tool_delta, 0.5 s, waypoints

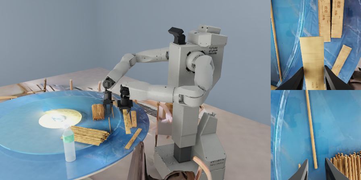R -201 796 1692, 2 95 -32, -100 1 -4, 25. L -71 744 1577, -2 95 32, 100 0 7, 31. Base. Camera 891, 0 34 94, 100 0 0

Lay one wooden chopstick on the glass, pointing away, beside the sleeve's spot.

R533496519502499493501 L500500500500500500469 B500500501
